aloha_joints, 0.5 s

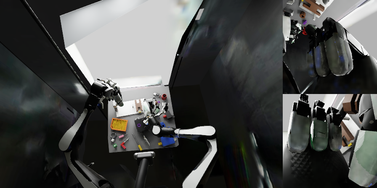R joints -28 -79 55 -108 -51 -24, 511 -92 109, 40 -31 -86, -71 -70 -8, 18, tips 48 89 68, 52 49 75, 23 78 2, 36 76 -13, 48 75 -28. L joints -24 -78 87 12 80 19, 466 136 258, -29 -74 -61, 80 17 -58, 37, tips 30 -107 65, 35 -48 72, 9 -85 -1, 27 -83 -16, 40 -82 -29. Camera 74 8 1189, 43 0 -90, -4 -100 -2
[-0.411, -1.354, 1.522, 0.210, 1.396, 0.335, 0.37, 0.030, -0.107, 0.065, 0.035, -0.048, 0.072, 0.009, -0.085, -0.001, 0.027, -0.083, -0.016, 0.040, -0.082, -0.029, -0.485, -1.371, 0.952, -1.880, -0.890, -0.418, 0.18, 0.048, 0.089, 0.068, 0.052, 0.049, 0.075, 0.023, 0.078, 0.002, 0.036, 0.076, -0.013, 0.048, 0.075, -0.028]

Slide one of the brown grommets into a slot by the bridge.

[-0.374, -1.589, 1.777, 0.128, 1.544, 0.218, 0.44, 0.030, -0.107, 0.065, 0.035, -0.049, 0.072, 0.009, -0.085, -0.001, 0.027, -0.083, -0.016, 0.040, -0.082, -0.029, -0.619, -1.225, 0.670, -2.143, -1.107, -0.441, 0.00, 0.048, 0.089, 0.068, 0.052, 0.049, 0.075, 0.023, 0.078, 0.002, 0.036, 0.076, -0.013, 0.048, 0.075, -0.028]
